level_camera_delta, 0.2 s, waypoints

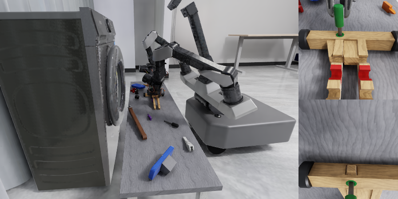R 14 405 1238, 1 72 -69, 100 5 7, 10. L 39 440 1122, -5 77 63, 100 -1 8, 42. Camera 770, 0 37 93, 100 1 0

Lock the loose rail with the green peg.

R500509499500500500490 L500500500500500500458
